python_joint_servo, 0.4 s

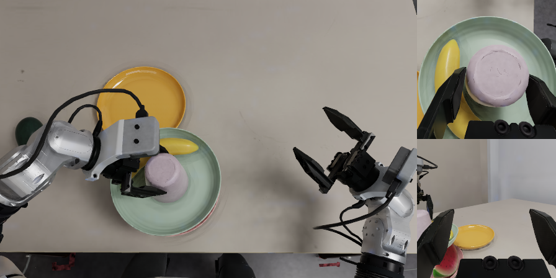R joints -5 -41 -12 9 61 -1 69, 294 -192 218, 54 77 35, 82 -57 -2, 81. L joints -51 63 -28 -29 -47 61 -56, 233 42 160, 2 -70 -71, -100 -5 1, 61. Camera 89 -42 685, 37 2 -93, 6 -100 0
right.servo_j([-0.084, -0.723, -0.205, 0.153, 1.060, -0.013, 1.202])
right.gripper.move(0.081)
left.servo_j([-0.887, 1.100, -0.490, -0.515, -0.828, 1.071, -0.984])
left.gripper.move(0.061)

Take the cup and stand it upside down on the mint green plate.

right.gripper.move(0.082)
left.servo_j([-0.887, 1.099, -0.490, -0.518, -0.828, 1.073, -0.982])
left.gripper.move(0.049)
